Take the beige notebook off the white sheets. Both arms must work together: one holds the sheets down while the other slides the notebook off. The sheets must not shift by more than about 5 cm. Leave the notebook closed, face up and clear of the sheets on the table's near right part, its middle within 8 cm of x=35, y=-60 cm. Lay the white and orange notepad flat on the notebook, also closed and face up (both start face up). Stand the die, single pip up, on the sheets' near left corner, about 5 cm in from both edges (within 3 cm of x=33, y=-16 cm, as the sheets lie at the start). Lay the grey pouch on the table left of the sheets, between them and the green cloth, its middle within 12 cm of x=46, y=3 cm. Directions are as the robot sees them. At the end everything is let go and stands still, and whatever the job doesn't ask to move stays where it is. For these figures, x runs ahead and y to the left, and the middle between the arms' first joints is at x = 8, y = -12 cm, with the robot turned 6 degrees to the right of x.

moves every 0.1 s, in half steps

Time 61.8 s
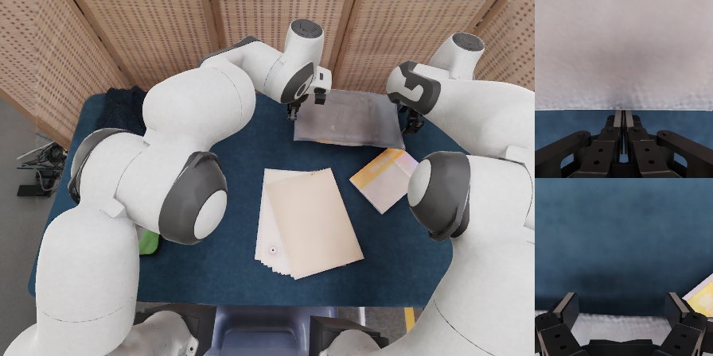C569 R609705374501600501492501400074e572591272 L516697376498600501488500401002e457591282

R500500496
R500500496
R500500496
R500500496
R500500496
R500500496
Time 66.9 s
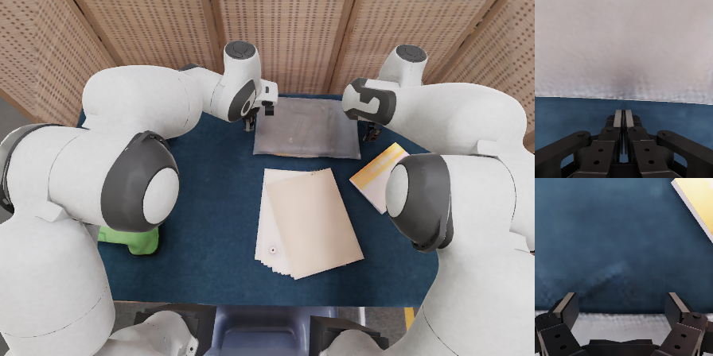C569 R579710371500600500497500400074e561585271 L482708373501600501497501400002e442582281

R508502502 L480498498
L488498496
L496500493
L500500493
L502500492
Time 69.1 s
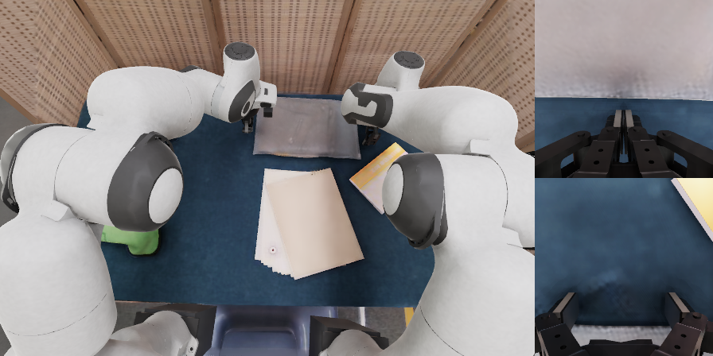C569 R579715369500600499497499400074e561587272 L482710373500600499495499400002e443583281

R492508505 L509528525
R489506505 L509526525
R486504504 L511522524
R486504504 L512520526
R486504504 L512518526
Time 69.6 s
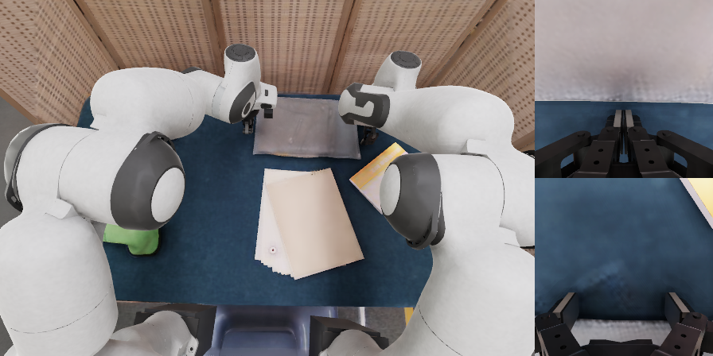C569 R577715370500600499499499400074e560587272 L482711373500600499494499400002e443584282

R488504503 L513518525
R486504504 L513518525
R485504502 L514518522
R485504502 L513514520
R482504502500506500500 L516510518
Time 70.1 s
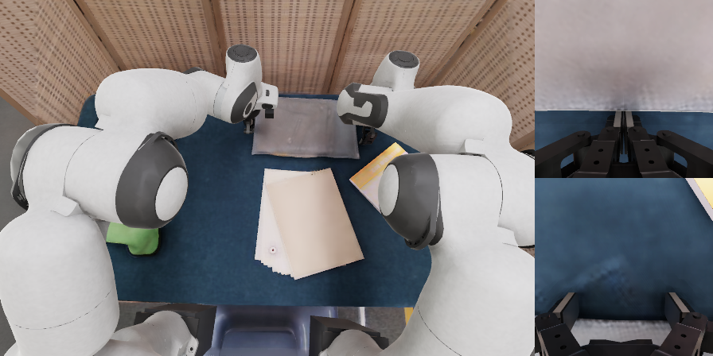C569 R576715370500600499499499400074e560587272 L483713373500600499494499400002e444585283

R481504503500506500500 L519506519
R478504502500506500500 L521504518
R478504502500506500500 L522502517
R475504502500506500500 L525500517
R475504502 L524500516
R475504502 L524500516
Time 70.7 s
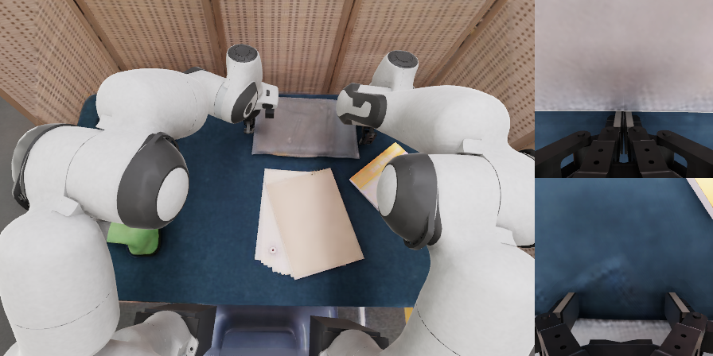C569 R576715370501600499499499400074e560587272 L483712374500600499494499400002e444585283

R477504501 L524500516
R477504501 L524500516
R479504501 L524500516
R481504500 L526502514
R483504499 L527502513
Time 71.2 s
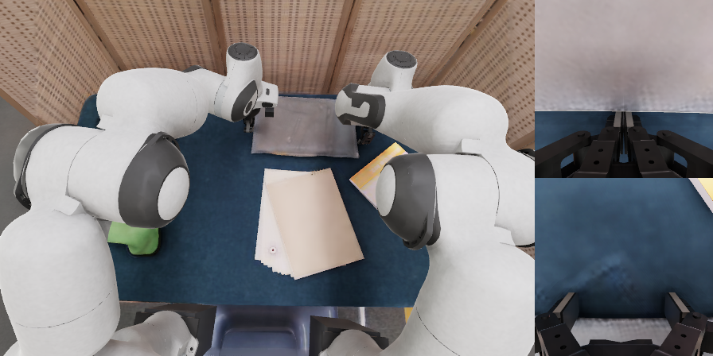C569 R575715371501600500496500400074e559587272 L483712374499600499494499400002e444586283

R483504499 L525502510
R482504497 L525502510
R482504497 L526502507
R482504497 L526500507
R482504497 L526500507
R482504497 L526500507
R482504497 L526500507
R482504497 L526500507
R482504497 L526500507
R482504497 L526500507
R482504497 L526500507
R482498497 L526498507
R482492497 L526494507
R482484497 L526488507
R482478497 L526482507
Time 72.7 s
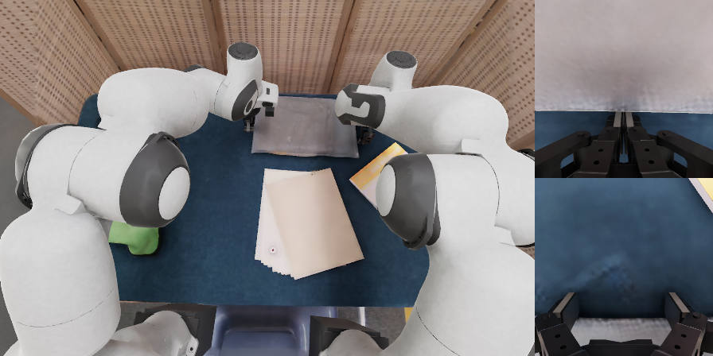C569 R575715371501600500495500400074e559587272 L483712375499600499494499400002e444586283

R482466497 L526472507
R482456497 L525464506
R481444496 L524456504
R479438492497496502500 L523448499
R479438490494496502500 L521446496
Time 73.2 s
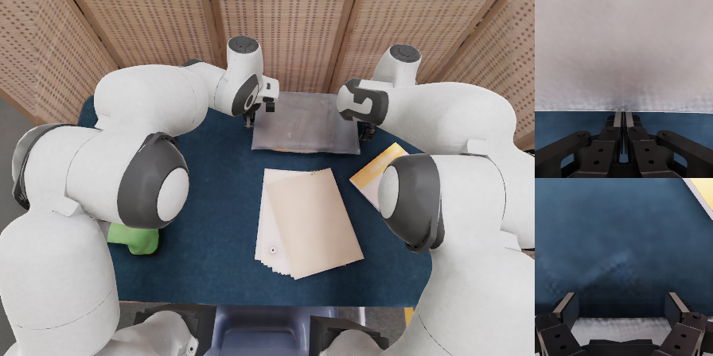C569 R576709372501600501495501400074e559585271 L483708376499600499494499400002e444585282

R478440488494496502500 L523448495
R480456487496496500500 L523460492
R480470487496496500500 L525472491
R481482486496496500500 L524482489
R480488484494496502500 L526488488
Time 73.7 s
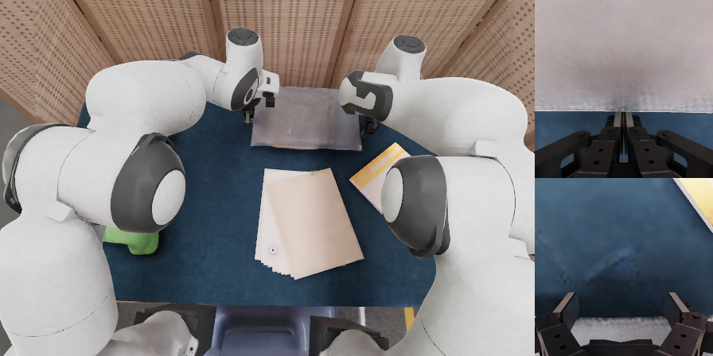C569 R575704372501600501495501400074e559582269 L483704377498600500494500400002e444582281

R482488483494496502500 L526490488
R480488484496496500500 L524490489
R481488486496496500500 L525488491
R481488486496496500500 L525488491
R481488486496496500500 L525488491
R481488486496496500500 L525488491
R481488486496496500500 L525488491
R481488486496496500500 L525488491
R481488486496496500500 L525488491
R467488490496486500500 L511488465501490497499
R452488495496476500500 L496488438501480497499
R440490498496466500500 L486488414502472496499
R430490502496460500500 L478484398504466495499
R424490503497456502500 L478480391506462494499
R424492508495456503500 L483476392505462492499
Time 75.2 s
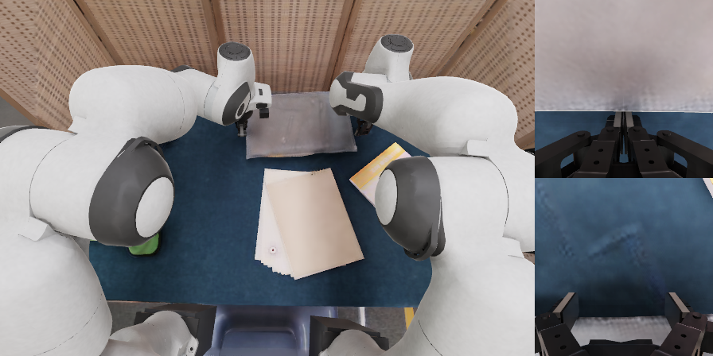C569 R568704373501600501510501400074e557583270 L476705364496600497510498401002e442576275

R421492510495454503500 L488474392507460493499
R419492511496452500500 L490476395507460493499
R421496510494456502500 L495476403507462493499
R415500509494454502500 L497478402509462492499
R411504509494454502500 L498478404510460494499
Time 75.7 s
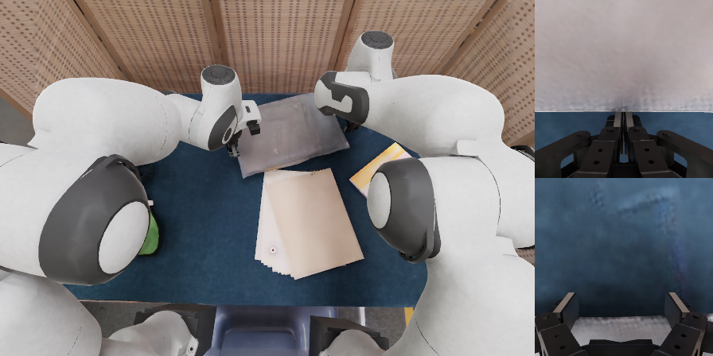C569 R556703376501600502532502405074e554583270 L468705347497600496532497405002e440566266

R417506508494456502500 L503476415510464494499
R411506505491456501500 L503476415510462494499
R406506505491454501500 L505474414513460494499
R414506503491458501500 L508474431513466494499
R407506500491456501500 L507472429513464494499
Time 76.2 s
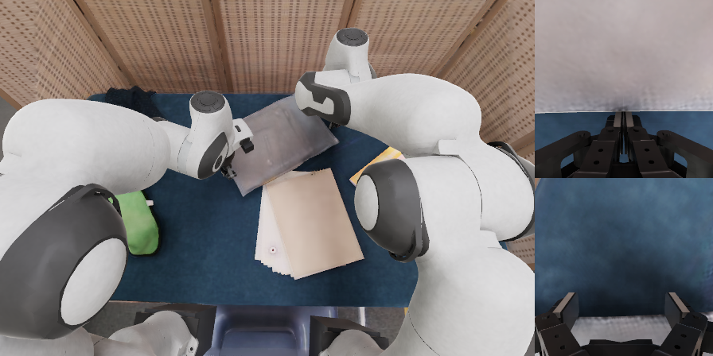C569 R543703379501600503552502415074e551585272 L464705330497600494552497415002e439560257

R402508498491454501500 L507470429513462494499
R414508495492458498500 L511470443513466494499
R408508492492458498500 L510470444516464495499
R404508490490458499500 L511470446516462495499
R413508489490460499500 L512470455516466495499
